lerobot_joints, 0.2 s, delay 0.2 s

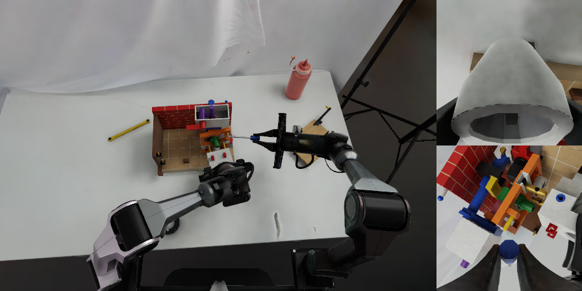R joints -4 101 -54 82 67 20, 361 -137 200, 32 87 -36, -86 10 -51, 14. L joints -62 117 -88 30 64 92, 289 -27 122, 47 12 -88, -22 97 2, 77. Camera -7 -10 940, 42 0 -91, -3 -100 -1
{"right_j1.pos": -4.1, "right_j2.pos": 100.5, "right_j3.pos": -54.1, "right_j4.pos": 81.9, "right_j5.pos": 66.7, "right_j6.pos": 20.2, "right_grip.pos": 14, "left_j1.pos": -61.6, "left_j2.pos": 116.7, "left_j3.pos": -88.0, "left_j4.pos": 30.3, "left_j5.pos": 63.5, "left_j6.pos": 91.8, "left_grip.pos": 77}

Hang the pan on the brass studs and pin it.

{"right_j1.pos": -4.1, "right_j2.pos": 100.5, "right_j3.pos": -54.1, "right_j4.pos": 81.9, "right_j5.pos": 66.7, "right_j6.pos": 20.2, "right_grip.pos": 0, "left_j1.pos": -61.4, "left_j2.pos": 116.1, "left_j3.pos": -86.7, "left_j4.pos": 30.4, "left_j5.pos": 61.9, "left_j6.pos": 92.3, "left_grip.pos": 37}
